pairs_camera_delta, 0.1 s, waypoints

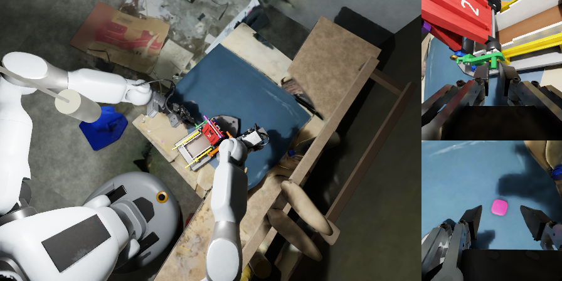R 224 -18 1007, 50 -19 85, 53 84 -12, 60. L -76 -78 1034, 73 41 55, -68 55 49, 18. Camera 1087, 0 -13 -99

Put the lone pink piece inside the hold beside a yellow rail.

R: position x=+3 y=+4 z=+23 rotation rx=+0.4 ry=+0.4 rz=+3.5 grip=+1 | L: position x=+1 y=+0 z=+0 rotation rx=-0.3 ry=+0.1 rz=-0.1 grip=-1
